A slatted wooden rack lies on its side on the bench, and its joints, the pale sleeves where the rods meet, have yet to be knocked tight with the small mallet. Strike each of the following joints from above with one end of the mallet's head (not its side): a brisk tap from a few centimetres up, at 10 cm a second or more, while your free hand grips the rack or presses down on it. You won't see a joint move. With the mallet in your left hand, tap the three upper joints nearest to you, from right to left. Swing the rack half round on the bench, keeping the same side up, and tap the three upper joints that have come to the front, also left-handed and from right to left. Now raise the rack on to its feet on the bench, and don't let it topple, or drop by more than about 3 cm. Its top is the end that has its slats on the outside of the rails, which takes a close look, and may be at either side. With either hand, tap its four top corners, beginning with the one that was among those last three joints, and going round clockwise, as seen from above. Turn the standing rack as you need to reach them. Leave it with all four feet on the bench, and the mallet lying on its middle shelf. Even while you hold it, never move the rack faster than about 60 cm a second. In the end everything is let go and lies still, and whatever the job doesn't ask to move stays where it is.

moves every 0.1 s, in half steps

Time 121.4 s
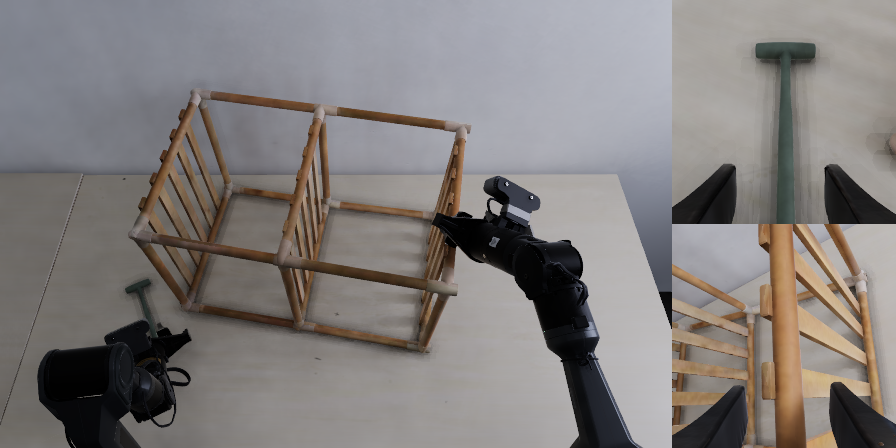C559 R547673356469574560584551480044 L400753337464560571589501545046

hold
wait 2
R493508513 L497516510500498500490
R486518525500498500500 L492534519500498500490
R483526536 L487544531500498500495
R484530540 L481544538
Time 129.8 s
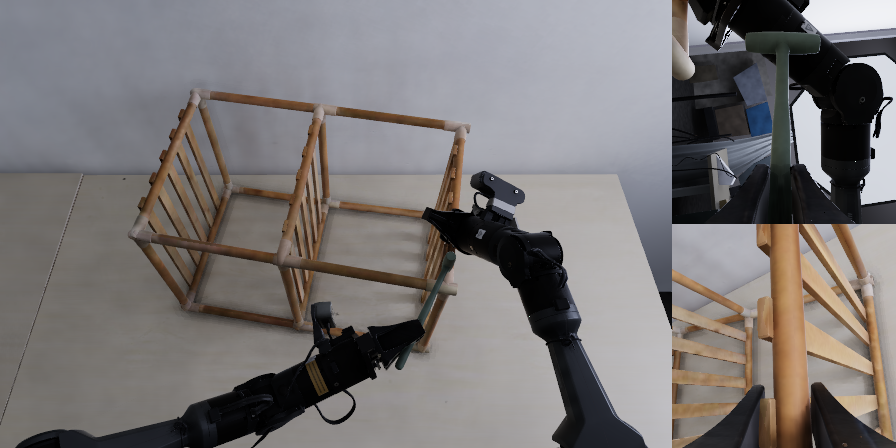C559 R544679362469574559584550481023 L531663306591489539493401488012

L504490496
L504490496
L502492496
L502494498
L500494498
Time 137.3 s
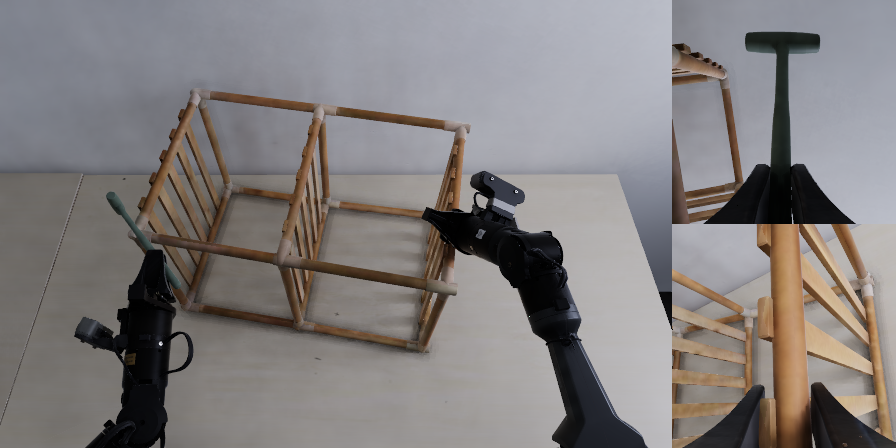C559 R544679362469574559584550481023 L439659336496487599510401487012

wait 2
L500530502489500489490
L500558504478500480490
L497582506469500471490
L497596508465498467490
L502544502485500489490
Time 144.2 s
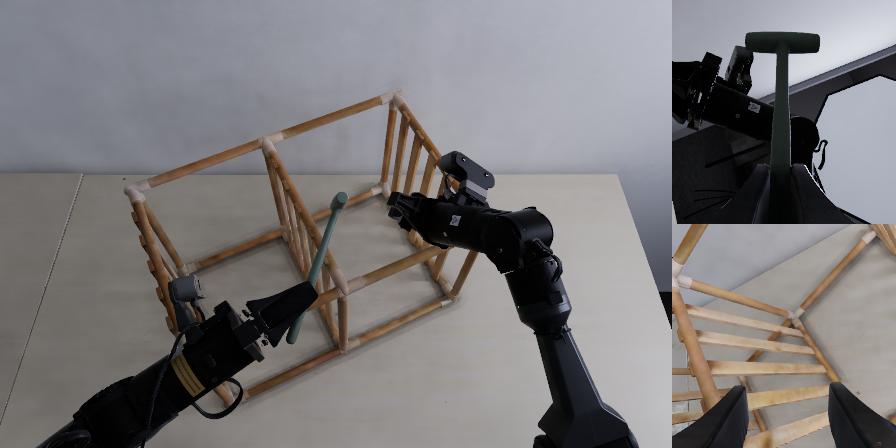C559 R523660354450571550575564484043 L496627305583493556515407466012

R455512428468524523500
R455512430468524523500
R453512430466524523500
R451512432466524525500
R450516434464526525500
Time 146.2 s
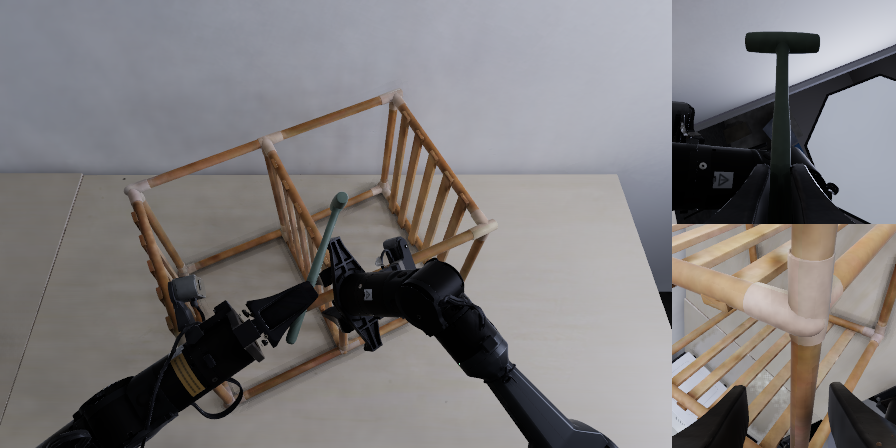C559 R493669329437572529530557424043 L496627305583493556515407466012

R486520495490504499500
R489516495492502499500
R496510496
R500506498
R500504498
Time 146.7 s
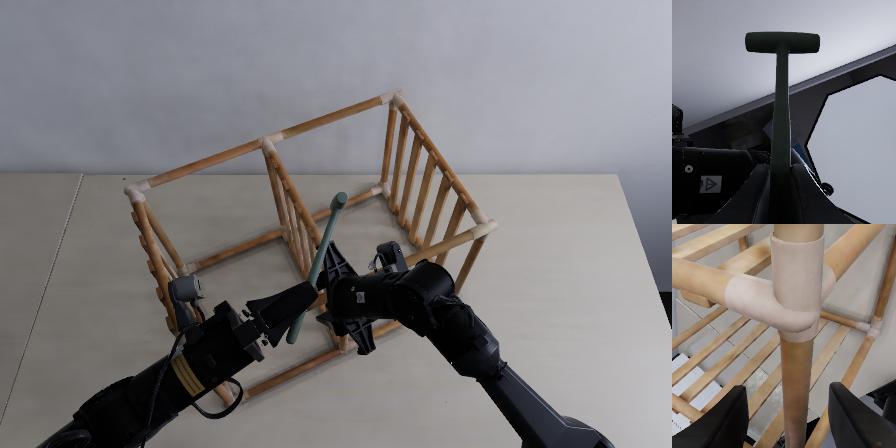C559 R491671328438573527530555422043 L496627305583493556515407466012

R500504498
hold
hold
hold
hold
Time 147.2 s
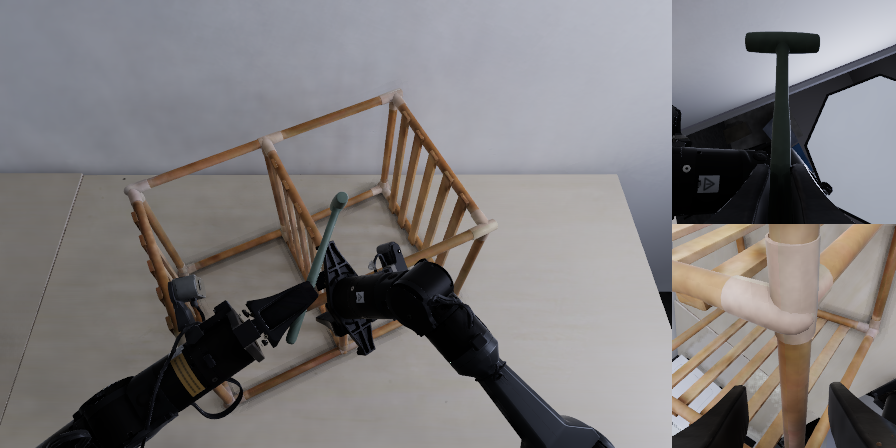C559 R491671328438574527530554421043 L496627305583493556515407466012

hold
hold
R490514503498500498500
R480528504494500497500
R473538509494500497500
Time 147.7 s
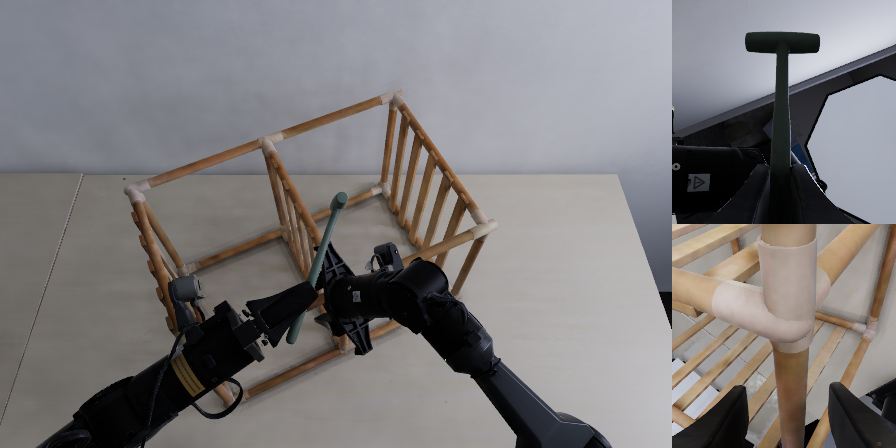C559 R490674328439575525531552420043 L496627305583493556515407466012

R471542511496500496500
R479526510498500498486
R489512509500500500486
R497502506502500500493
R498496504
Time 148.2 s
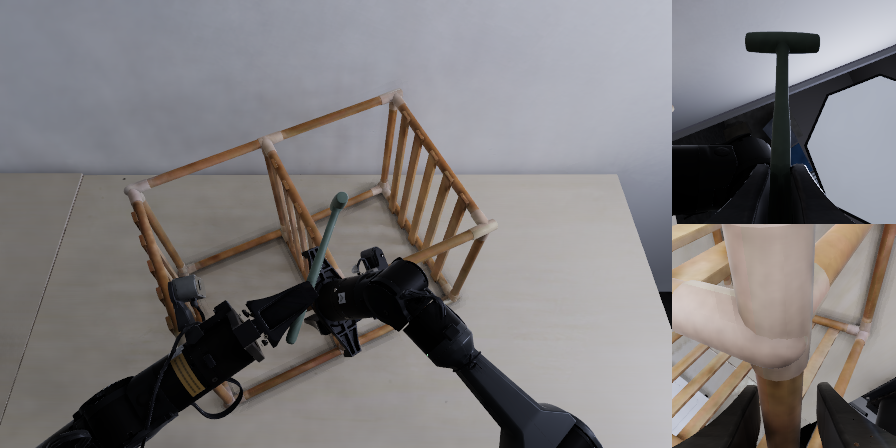C559 R486679329440577522532549419030 L496627305583493556515407466012

R498496504
R498496504
R500496504504500502470
R500498504502500502470
R500498502502500502484
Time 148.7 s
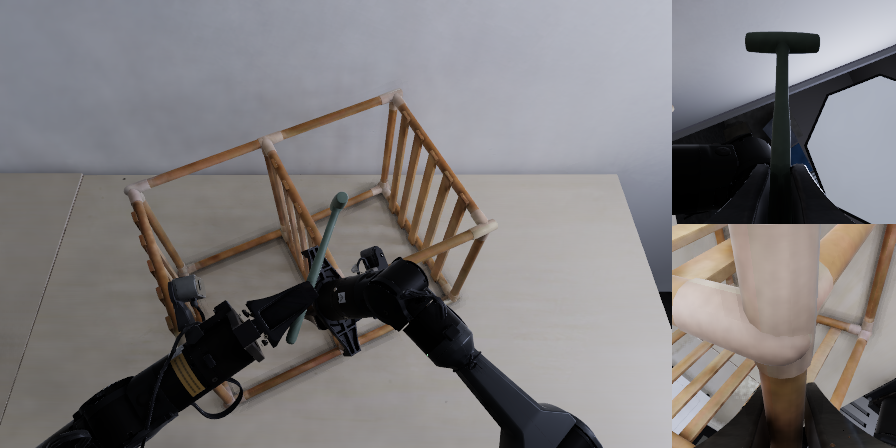C559 R486679329440577523532549419016 L496627305583493556515407466012

R500498502502500500484
R500498502502500500484
R500480502504500504490
R500462502505502506490
R512466495508498501490
R523470488514496497490
R542472480519490490490
R560472474525486484490
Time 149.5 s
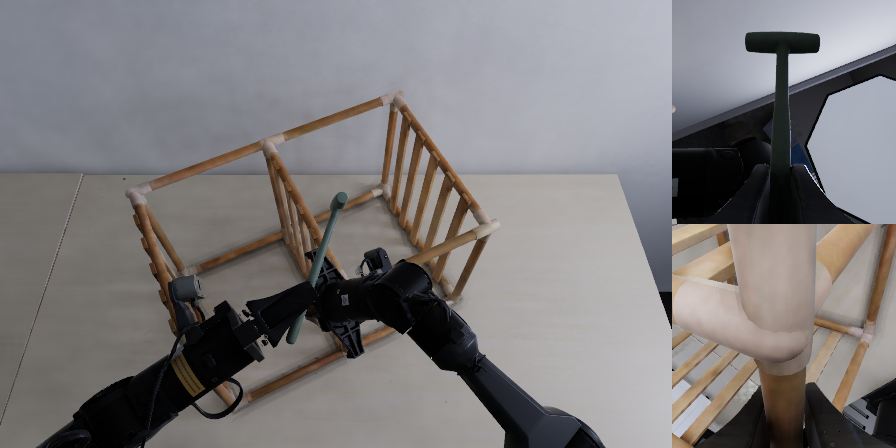C559 R489678327441577524533549419016 L496627305583493556515407466012

R568474478530482479490
R573474483534480477490
R573476489538478474490
R574476495538476472490
R583476504541474468490
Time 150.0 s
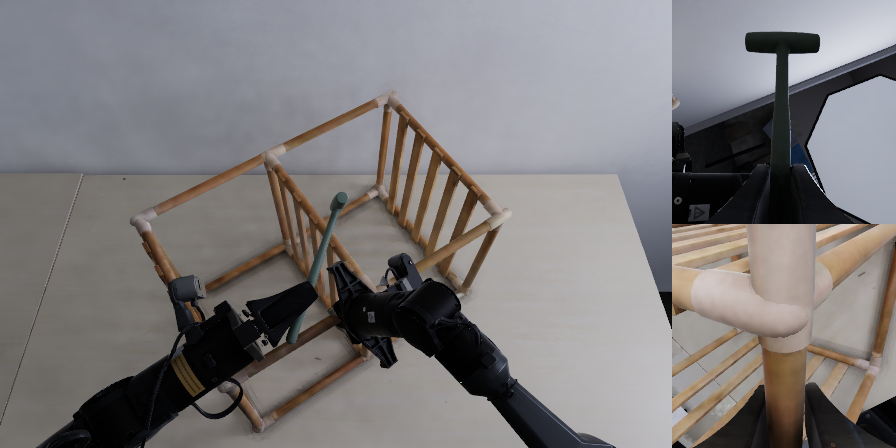C559 R500678324449581530543554428017 L496628305583493556515407466012

R592476514545472462490
R597476523546468457490
R597476529548466453490
R594476537545464450490
R593476546545460446490
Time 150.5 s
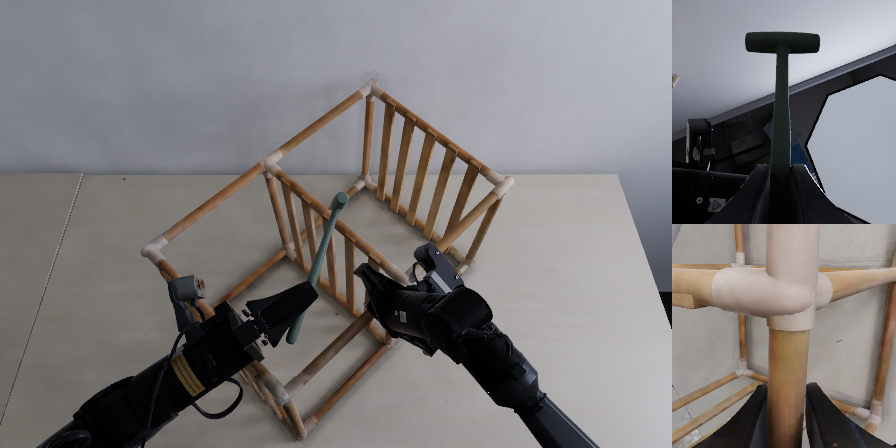C559 R514678328460583539561556443018 L496628305583493556515407466012

R589474554543456444490
R588474558541452442490
R578474559537452442490
R566474558535450444490
R556472563535450446490
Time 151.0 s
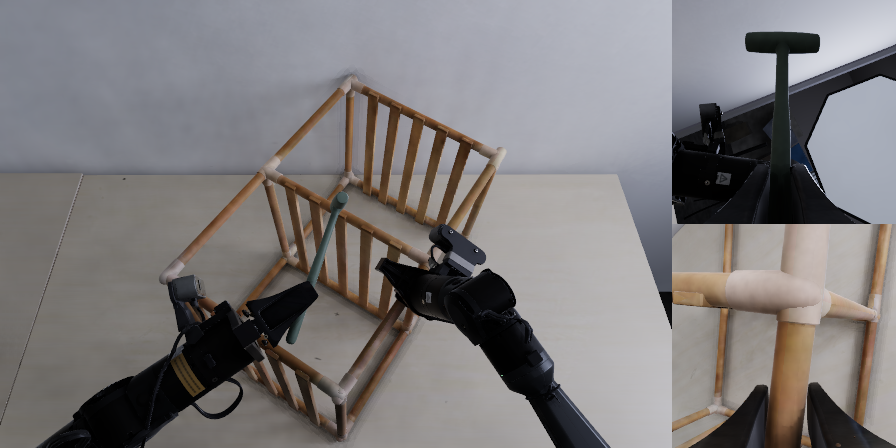C559 R525679333470586540578547458019 L496628305583493556515407466012

R551470574537446448490
R548468582539442446490
R500500500500500500490
R500500500500500500490
R496500496
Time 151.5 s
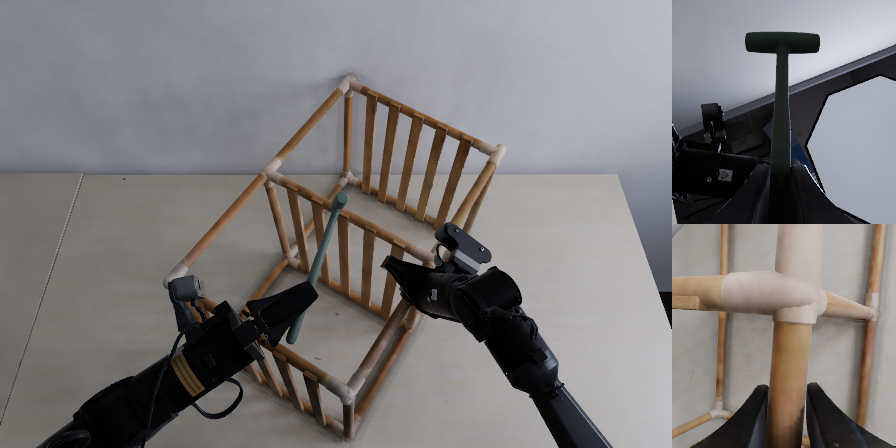C559 R527679334470587540577547456018 L496628305583493556515407466012

hold
R498500498504496496490
R498500498503494494490
R498500498503492494490
R498482498508492497490
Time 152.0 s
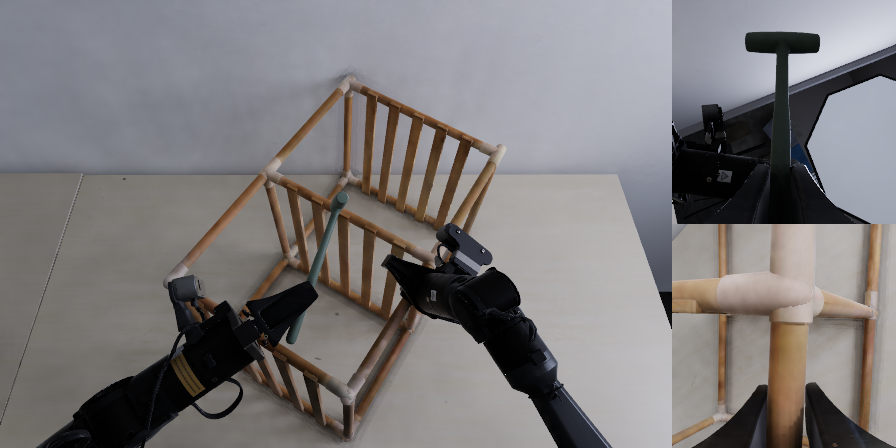C559 R527679334471587541575547454017 L496628305583493556515407466012

R496462498514490501490
R502466478518486498490
R508468459522480496490
R515468446523472490490
R523466444527466483490
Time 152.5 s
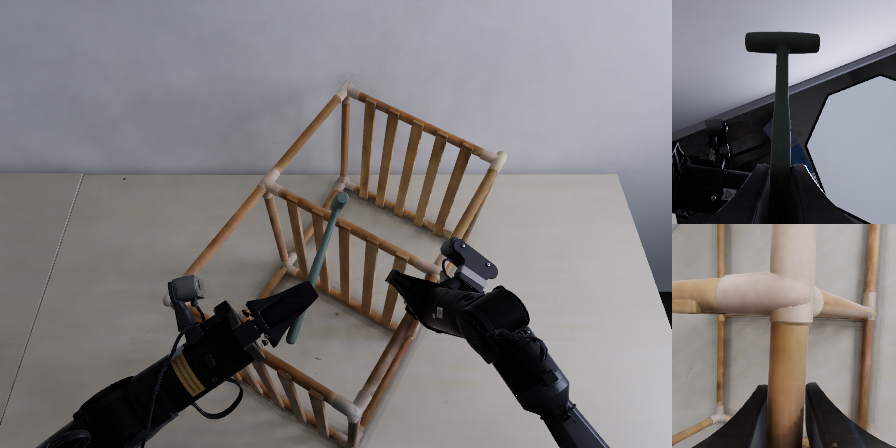C559 R528680327470586541577547457017 L496628305583493556515407466012

R525464468530462477490
R529464489531460471490
R532464521533460467490
R536464541533460463490
R540466559532458457490
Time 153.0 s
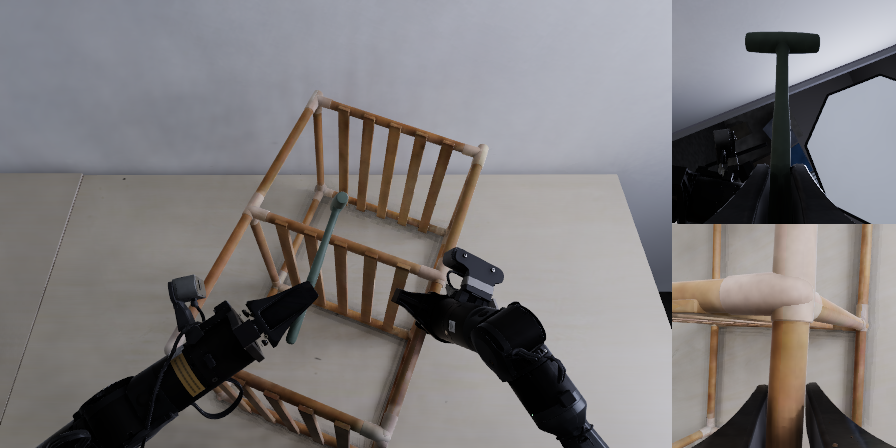C559 R531679325471586542586543472018 L496628305583493556515407466012

R541464572532458455490
R539464577530458455490
R539462577530458455490
R537460569530456457490
R536456563530456459490
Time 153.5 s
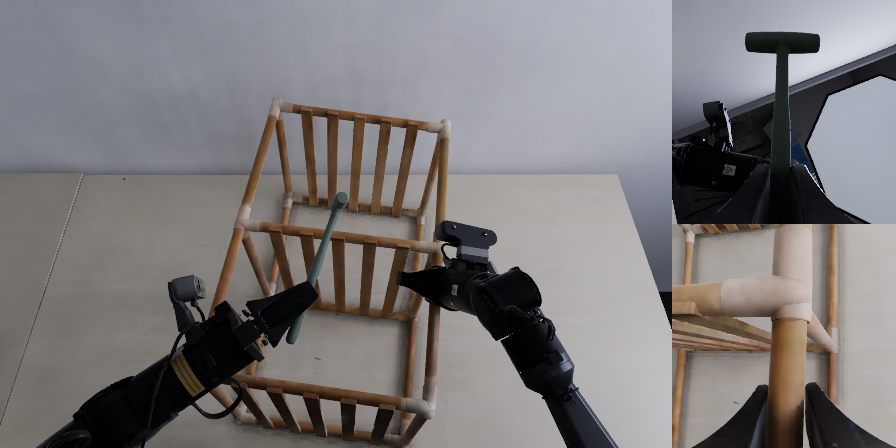C559 R536681336479588543595528490017 L496628305583493556515407466012

R533458557528456459490
R531456553529454461490
R529456548527454463490
R526456542527454465490
R524456540525454468490
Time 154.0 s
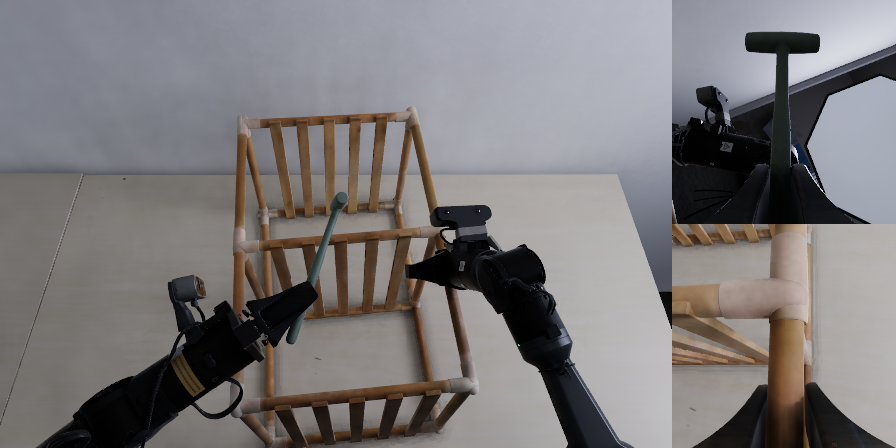C559 R540681343483588544598515509017 L496628305583493556515407466012

R520458538525456470490
R518458539525456472490
R514458539524456474490
R512456541524456478490
R508456543526454477490
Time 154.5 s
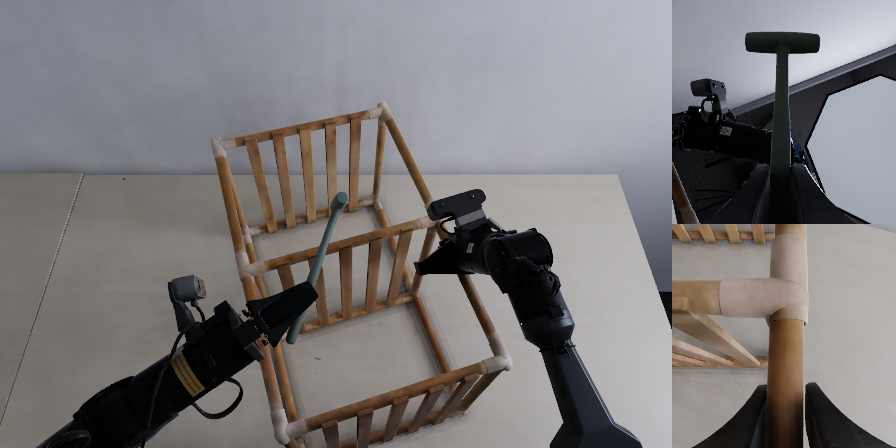C559 R544682349483588544595502532017 L496628305583493556515407466012

R506458546526456479490
R504456548526456481490
R503454550527458483490
R501454552527458483490
R499454552527460483490
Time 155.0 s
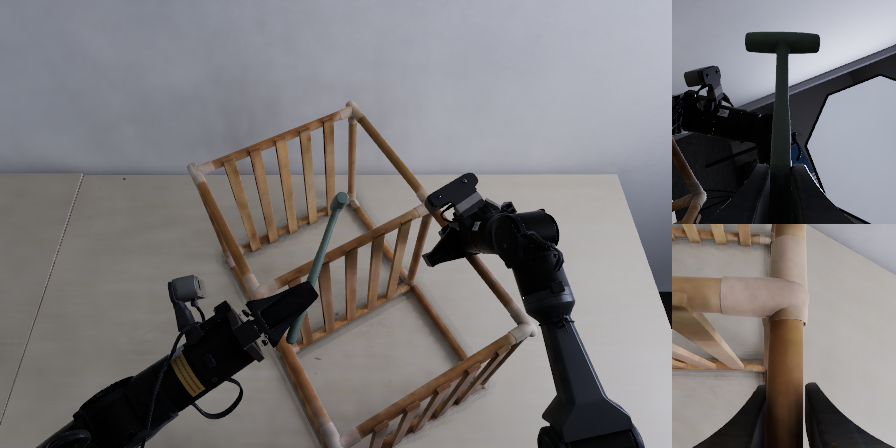C559 R546682357480587545586493551017 L496628305583493556515407466012

R499454552527460485490
R499452550529460485490
R499454550529460487490
R497452549531460487490
R495452549533460487490
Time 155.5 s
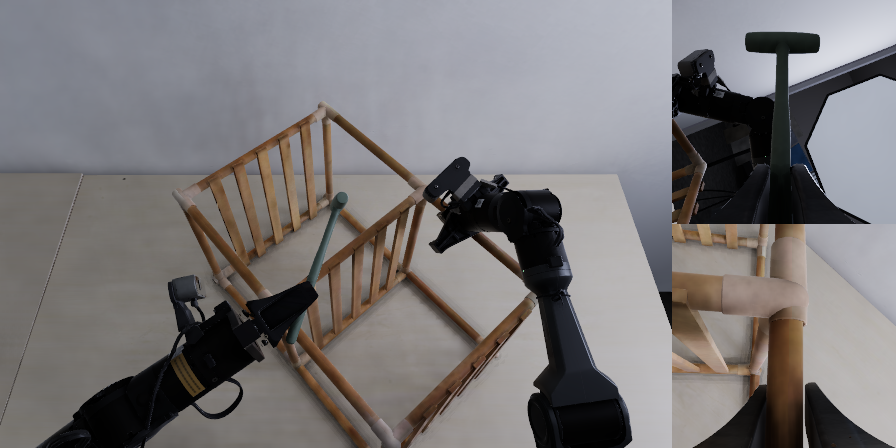C559 R546683366476585547573484567017 L496628305583493556515407466012

R494452547533462485490
R492452547533462485490
R492450547535462485490
R492450547535462485490
R494450545537462485490
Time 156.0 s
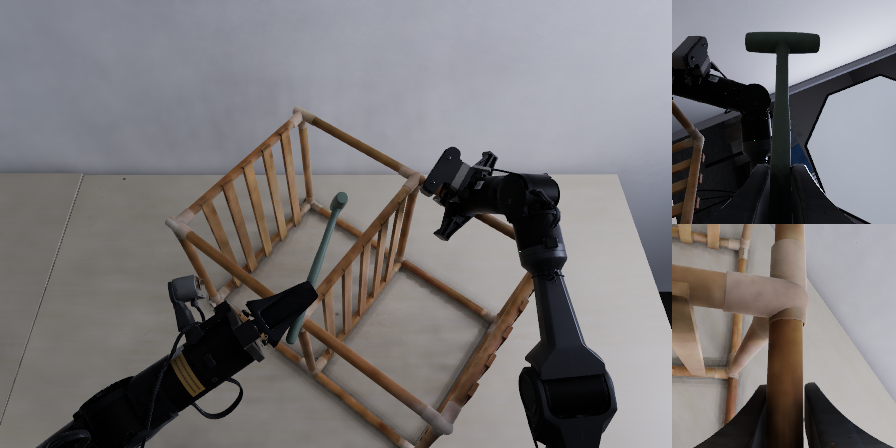C559 R546683375472581550556472578016 L496628305583493556515407466012

R494450545537462485490
R496450543537464483490
R496450539537466483490
R497452528533472485490
R500460516525480490490
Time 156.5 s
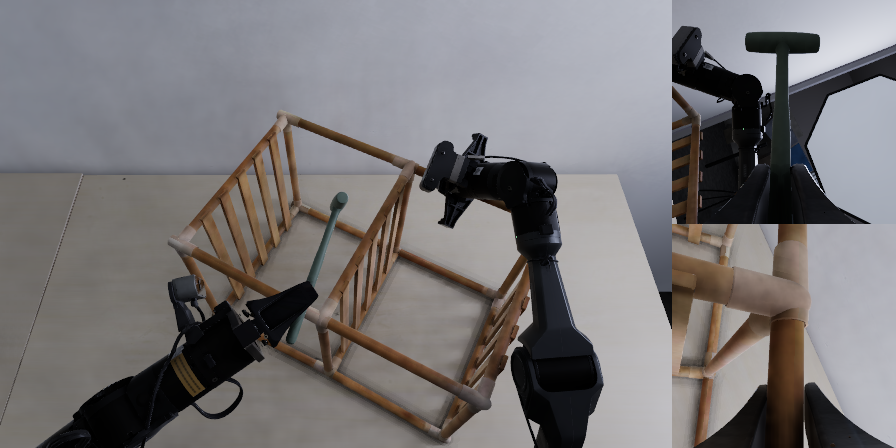C559 R546683383468577555541459582016 L496628305583493556515407466012

R501466506517486492490
R500466502516488495490
R502472500514490497490
R502478500512492497490
R502484500510494497490
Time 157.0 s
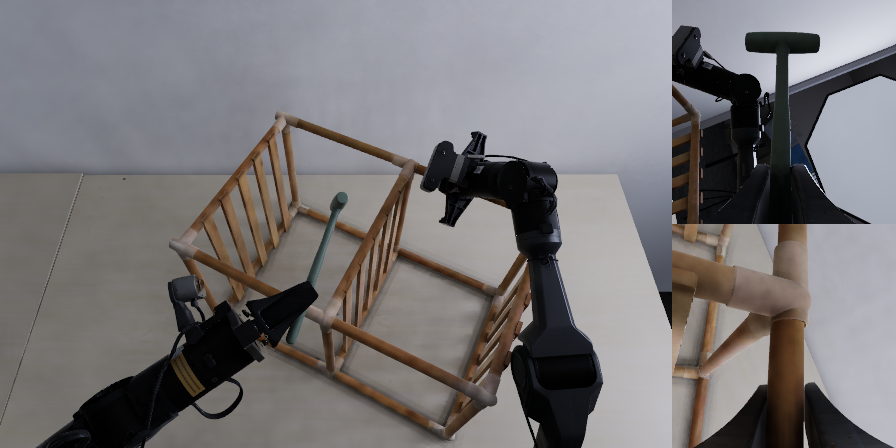C559 R546683384468577556540458581016 L496628305583493556515407466012

R500486498510494499490
R500484498508494499490
R500484498508494499490
R500484498506494499490
R500484498506494499490
R500484498506494497490
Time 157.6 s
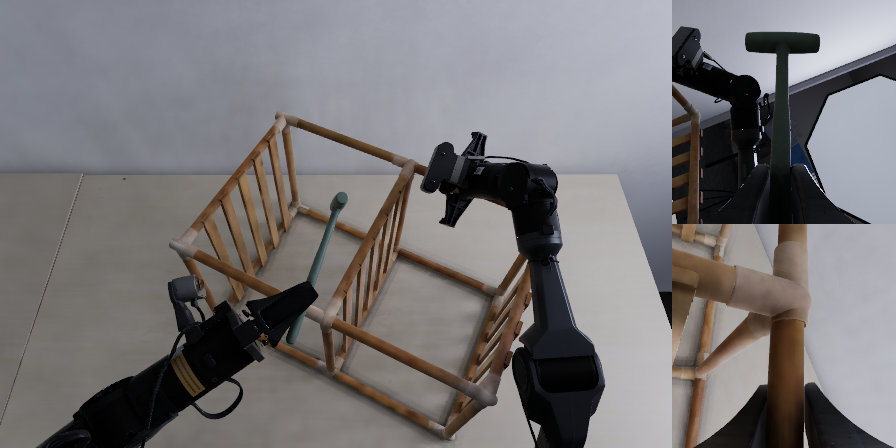C559 R546683384467576557539456581016 L496628305583493556515407466012

R500484498506494497490
R500486498506496499490
R500488498
R500488498
R500490496
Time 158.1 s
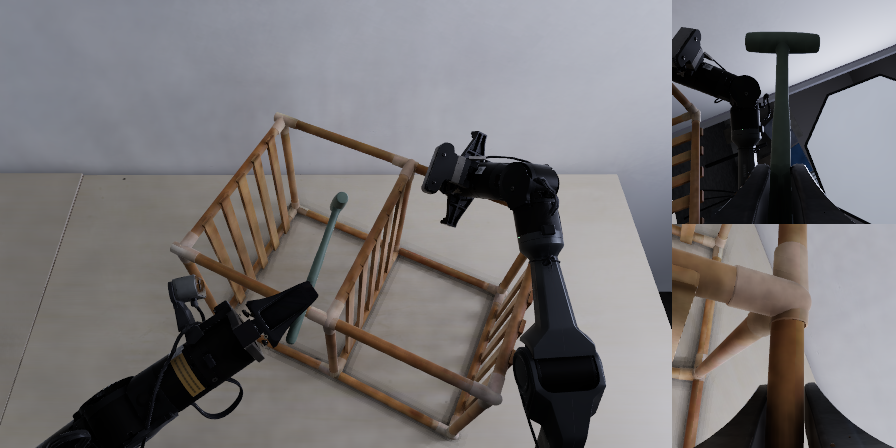C559 R546683384466575557538455581016 L496628305583493556515407466012

R500490496
R500490498
R500492498
R500492498
R500492498
R500494498
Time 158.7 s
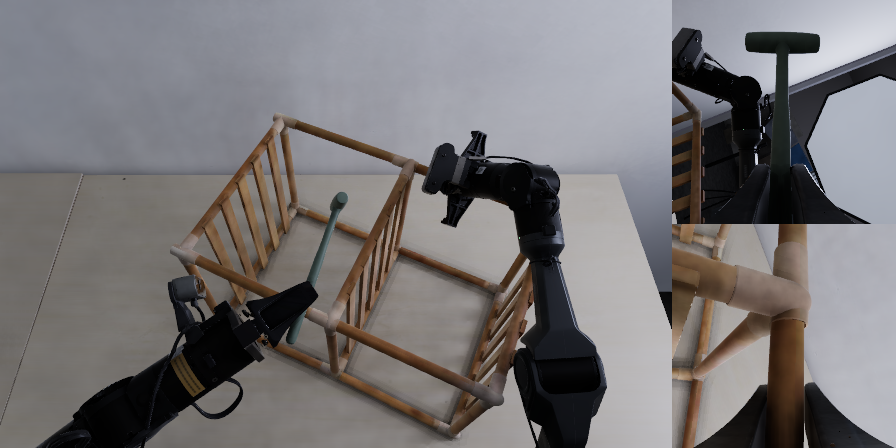C559 R546683384466575557537454581016 L496628305583493556515407466012

R500496500
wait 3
R505512506498502500490
R507526513
R507524513496502500528
R507522511496500500528
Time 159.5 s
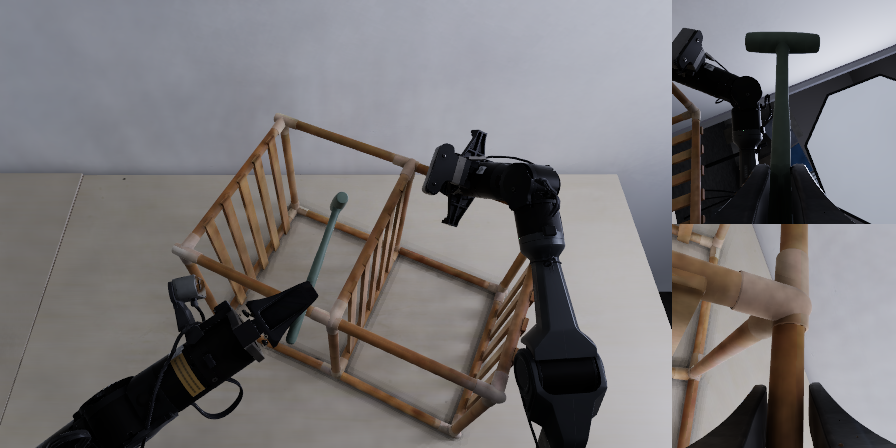C559 R546682385467574559534451580030 L496628305583493556515407466012

R505520510496502502522
R505532506488506505500
R505538506486508505500
R505544506484508505500
R505542506484506505500
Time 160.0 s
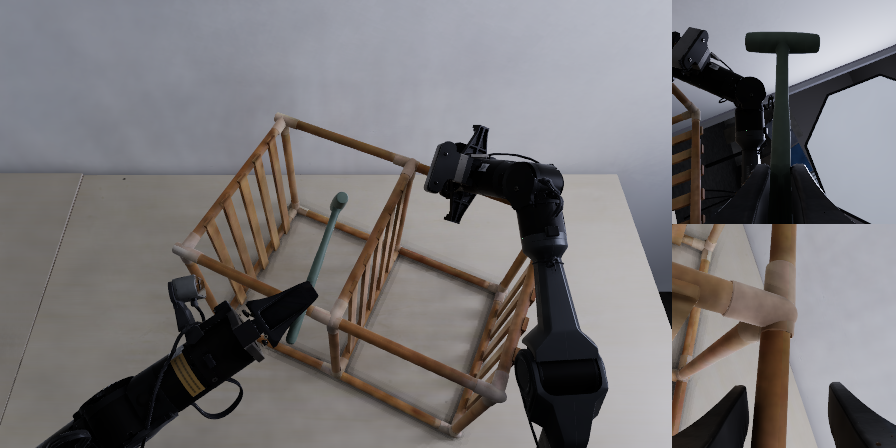C559 R547680386467572561534449579043 L496628305583493556515407466012

R513518487486506505500
R521492468490506503500
R524462452495510507500
R521436444499516510500
R516428440500522516500
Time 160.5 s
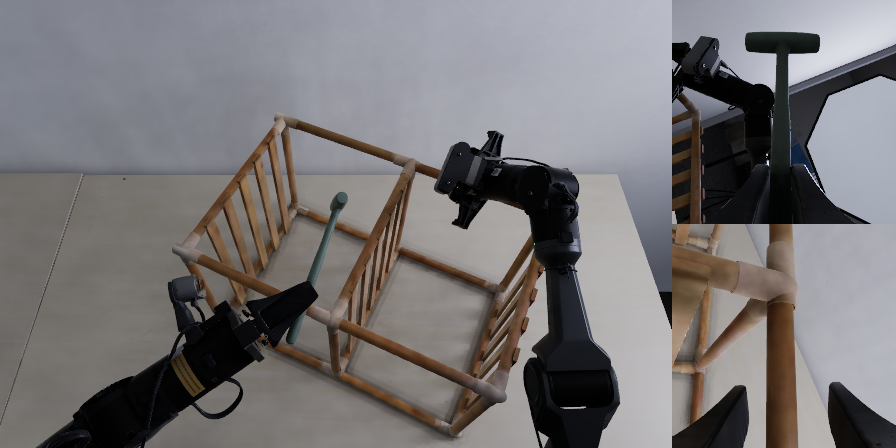C559 R550676380468573560543455578043 L496628305583493556515407466012

R514430438498528518500
R516438438496532520500
R518440438496534520500
R518442438496536522500
R518444436498538524500
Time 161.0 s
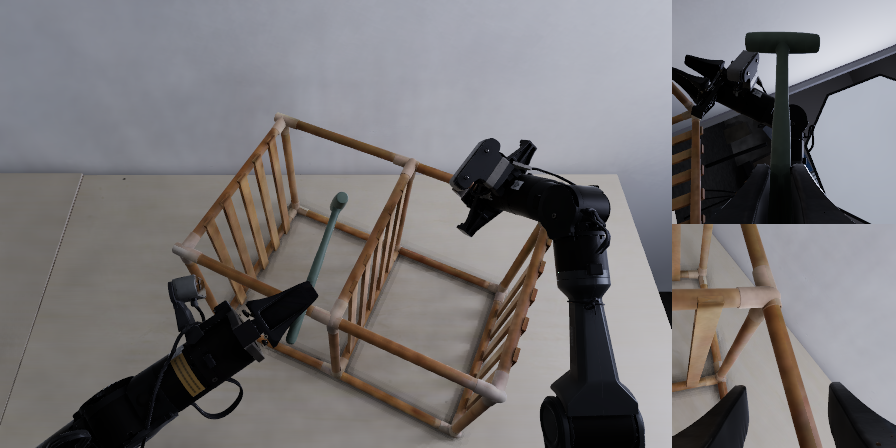C559 R552663368471570565566466567043 L496628305583493556515407466012

R518450436498540526500
R518452436498540526500
R518458440498540526500
R518464440498540526500
R523476444498542524500
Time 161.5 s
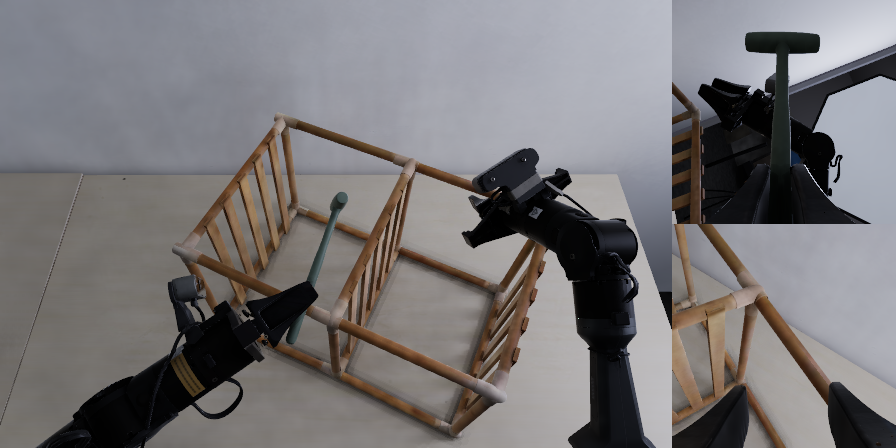C559 R555653356477567571588483545043 L496628305583493556515407466012

R525486445498542524500
R532500453496542522500
R534512457496544520500
R539528464493546515500
R543538470493546511500
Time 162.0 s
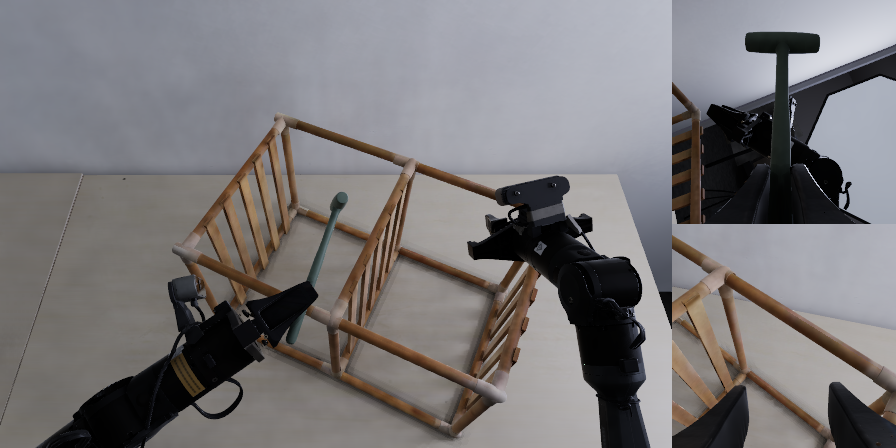C559 R560655348487568572598498519043 L496628305583493556515407466012

R548548473493546507500
R550554475492548505500
R543546470492546505500
R539536464495546509500
R534526459497544508500
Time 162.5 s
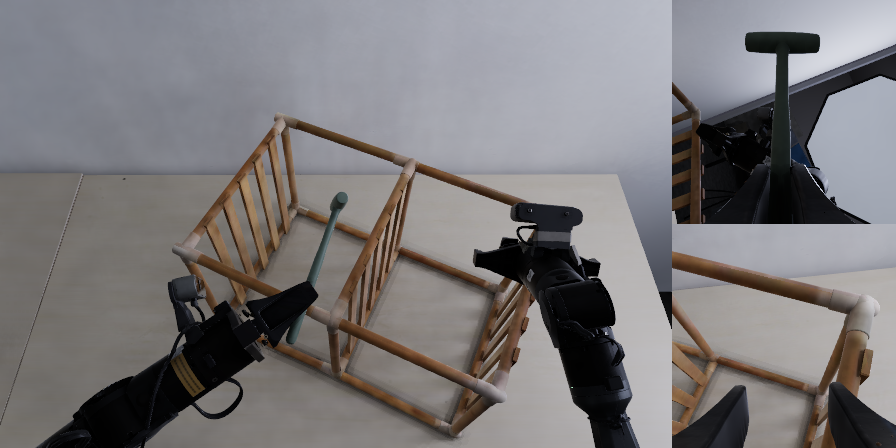C559 R568666343507573568599505484043 L496628305583493556515407466012

R530522459497540508500
R527518463497532506500
R520510476496520502500
R517510484496516498500
R517512490496514496500
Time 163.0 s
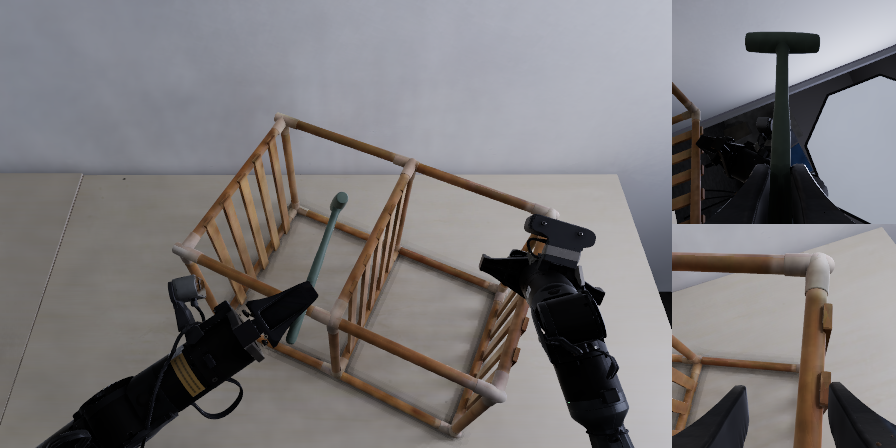C559 R571668338515575564594510467043 L496628305583493556515407466012

R517514492496514496500
R518518494496512496500
R516518495494512497500
R516520497494512497500
R514516497494510497500
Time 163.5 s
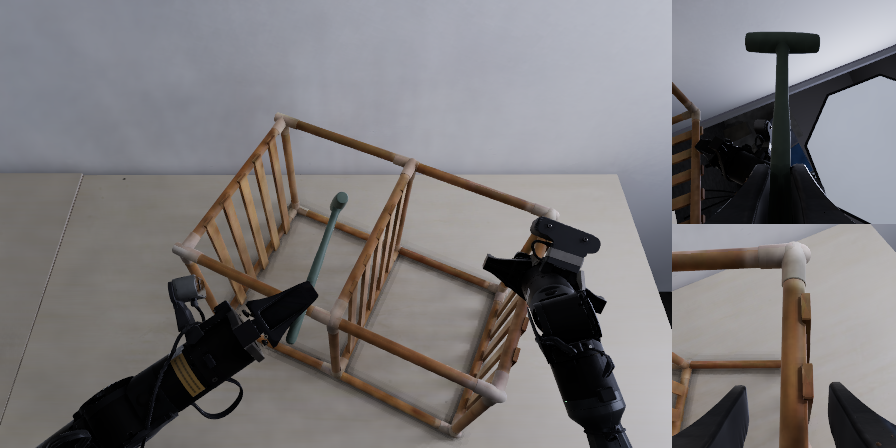C559 R574671338520577561590511458043 L496628305583493556515407466012

R512514499495506494500
R508510499495504494500
R506508499495502494500
R506506499497500494500
R506506499497500494500
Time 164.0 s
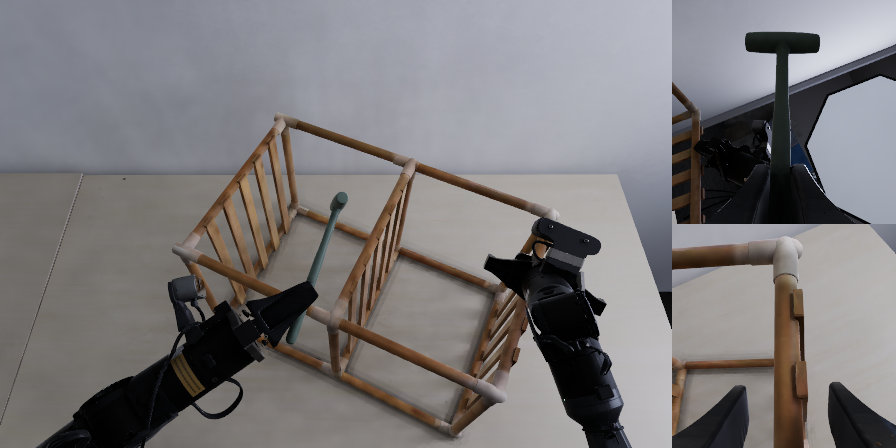C559 R575672337521577560589510456043 L496628305583493556515407466012

R504504500497500494500
hold
hold
hold
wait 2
R503514512498500498500
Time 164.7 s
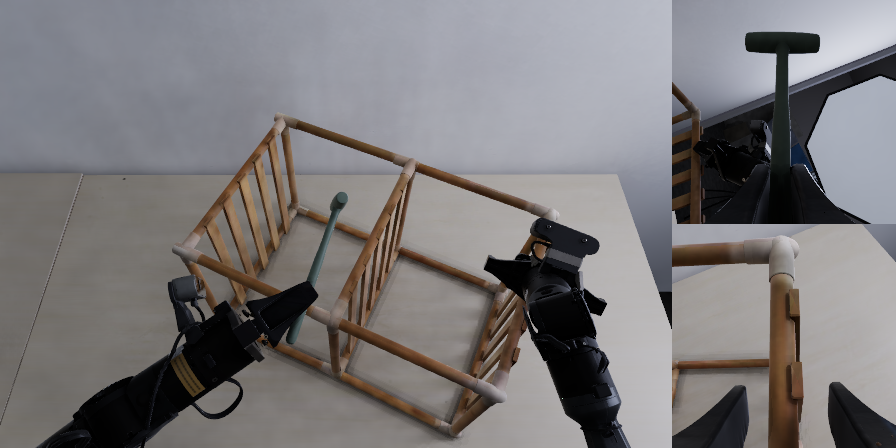C559 R575673337523577559589508455043 L496628305583493556515407466012

R508528523494502499500
R511540531494502499500
R513542535496502498500
R510526525498502500487
R505510516500500500487
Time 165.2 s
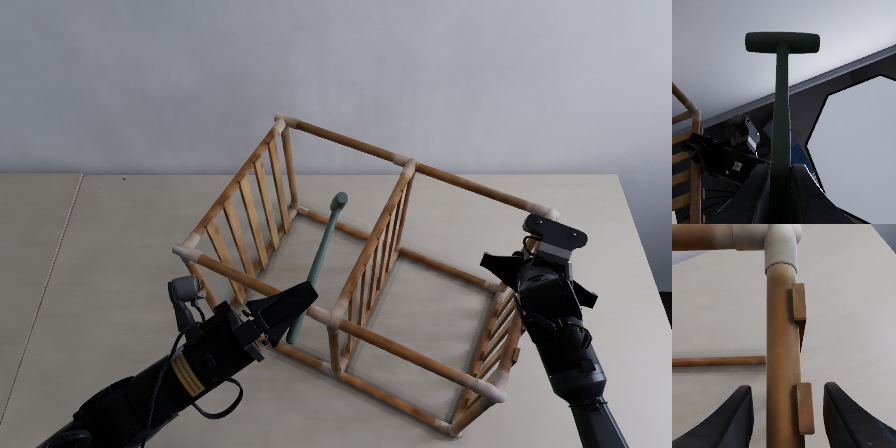C559 R577680342525580554589503454034 L496628305583493556515407466012

R503498508502500502492
R501494506
R501494506
R501494506
R499494506504500502470
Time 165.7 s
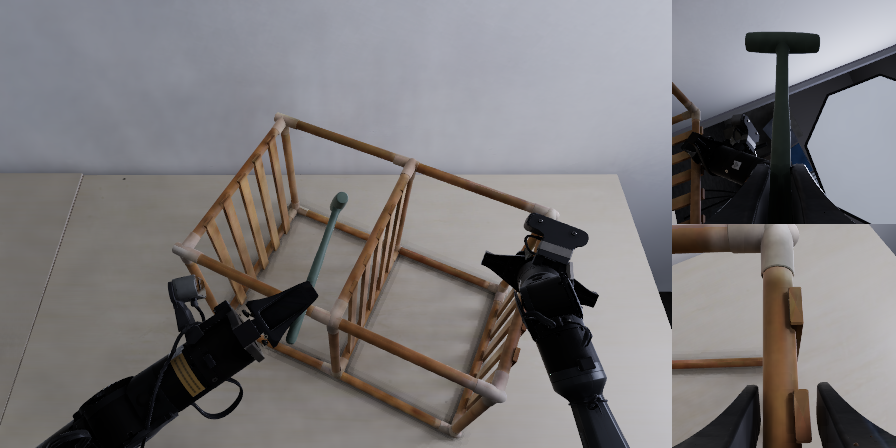C559 R578680342525580554588503453026 L496628305583493556515407466012

R498496504502500502470
R498498502502500502479
R498498502502500502479
R498498502502500500479
R498480502
R498462502504498502490
R490462517504496500490
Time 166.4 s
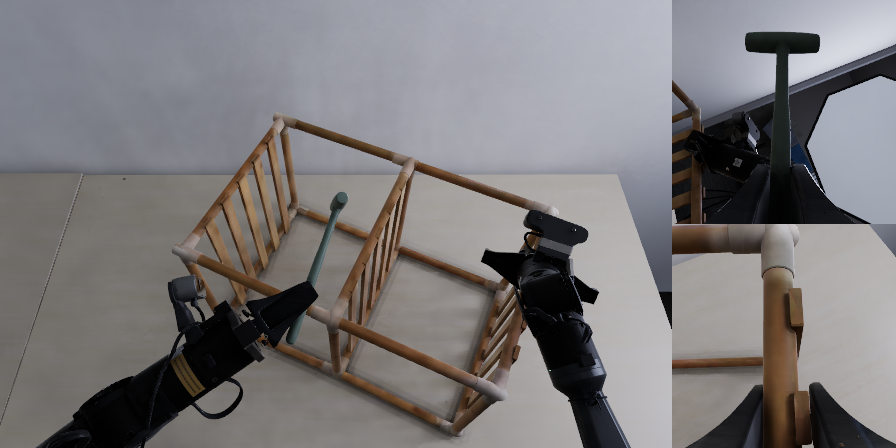C559 R577680343525580554589503454021 L496628305583493556515407466012

R485468528504494500490
R472472549504492500490 L524516496496506498490
R464476566504488502490 L545534492493514495490
R457478576506486501490 L563548490491518493490
R453480579506486501490 L571554487491520493490
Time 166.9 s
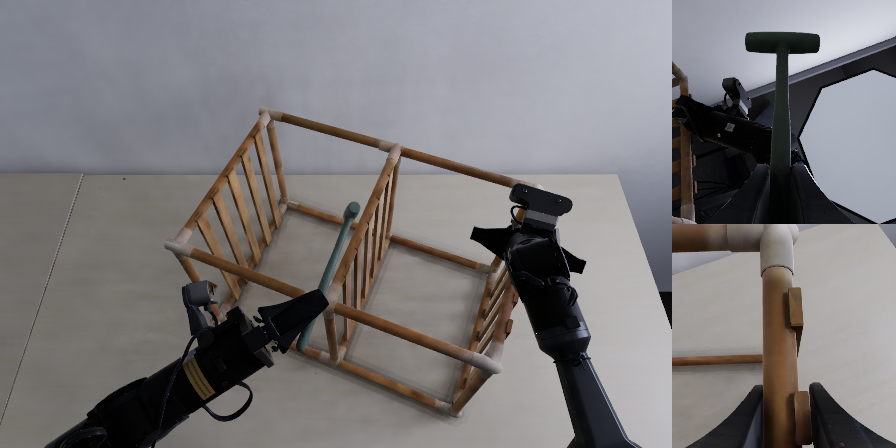C559 R574678354523581553591501459021 L500631304585491551510406467012

R449480579508484503490 L575558485489522493490
R445476579509484505490 L577558485487522491490
R445474577510484503490 L577558485487520491490
R445470577514482501490 L575556485487520491490
R440468570515484511490 L571554483489520489490
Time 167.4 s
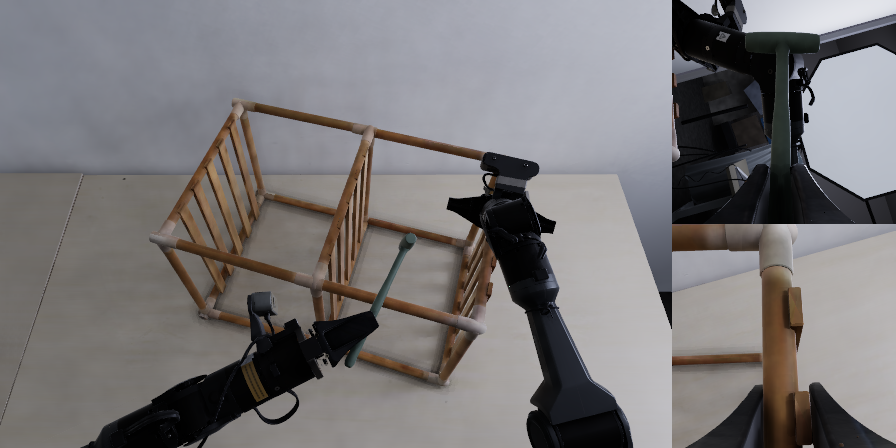C559 R566680370518581555594501467021 L514644301591491541502403474012

R436466564514484521490 L571554481489520489490
R448464543514488521490 L551538485491514493490
R462472520512494517490 L545534486493512495490
R472476505509498513490 L543532486491510495490
R476480502507500513490 L545534486491510493490
